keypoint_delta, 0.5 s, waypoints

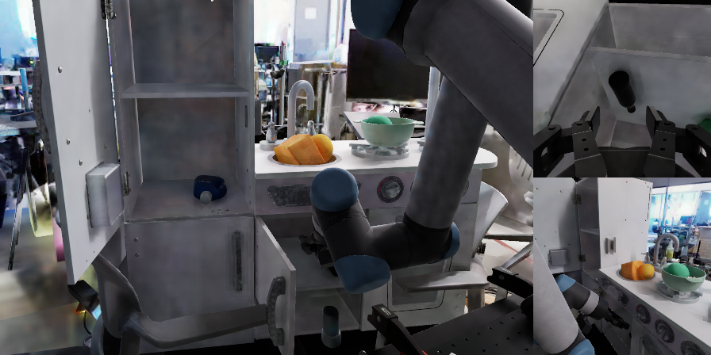R 142 406 905, 12 68 72, -97 23 -6, 49. Camera 494, 0 26 96, 100 0 0

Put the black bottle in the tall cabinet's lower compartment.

R508556561496502499505501499
